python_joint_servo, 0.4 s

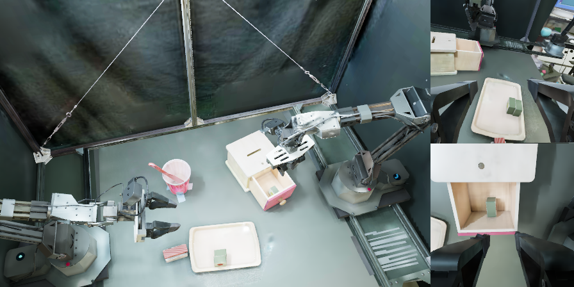R joints -14 -18 32 0 77 63, 51 -226 166, 0 -3 -100, 26 -97 3, 29. L joints -3 -39 70 12 -18 -23, -32 147 212, -13 -96 -24, -97 8 21, 61. Camera -442 141 1094, 57 -15 -81, -25 -97 0
right.servo_j([-0.241, -0.323, 0.559, -0.007, 1.342, 1.097])
right.gripper.move(0.029)
left.servo_j([-0.057, -0.680, 1.228, 0.214, -0.318, -0.401])
left.gripper.move(0.061)

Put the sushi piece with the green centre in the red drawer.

right.servo_j([-0.243, -0.423, 0.586, -0.003, 1.404, 1.090])
right.gripper.move(0.028)
